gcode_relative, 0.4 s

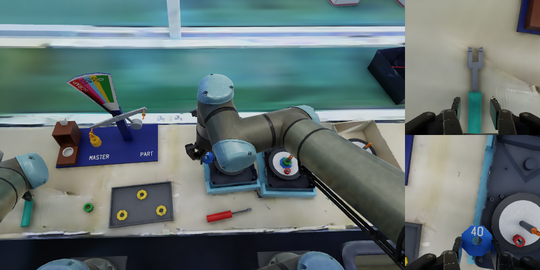R 339 -50 122, -1 0 -100, 22 -98 0, 41. L 242 525 53, 0 0 -100, 19 -98 0, 43. Camera 4 1 799, 53 -5 -85, -3 -100 4

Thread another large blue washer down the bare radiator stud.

T1 G91 G1 X21.6 Y-66.9 Z7.5 A0.0 B0.0 C-10.7 S0.9
T2 G91 G1 X0.0 Y0.0 Z0.0 A0.0 B0.0 C0.0 S42.0
